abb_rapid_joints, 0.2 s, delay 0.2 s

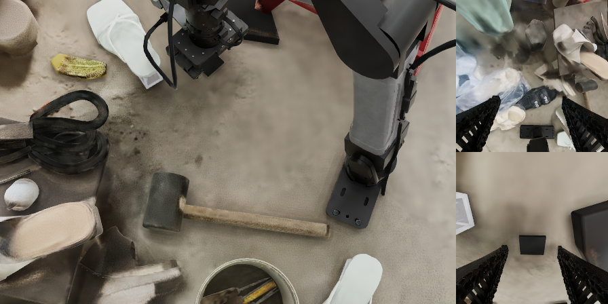R joints -13 108 69 -52 0 9, 317 -303 21, -2 0 -100, -38 -92 1, 78. L joints 12 76 99 -85 6 10, 268 273 313, 48 0 -88, 1 -100 1, 94. Camera 148 27 761, 9 -24 -97, -92 -40 1
T_ROB_R: MoveAbsJ [-13.0,107.7,69.3,-52.3,0.0,8.8], vmax, fine, tool0;
T_ROB_R: g_MoveTo 77.7;
T_ROB_L: MoveAbsJ [12.4,75.9,99.2,-85.0,6.3,9.7], vmax, fine, tool0;
T_ROB_L: g_MoveTo 94.0;

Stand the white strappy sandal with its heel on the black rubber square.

T_ROB_R: MoveAbsJ [-8.7,102.0,80.5,-62.9,2.1,18.2], vmax, fine, tool0;
T_ROB_R: g_MoveTo 77.9;
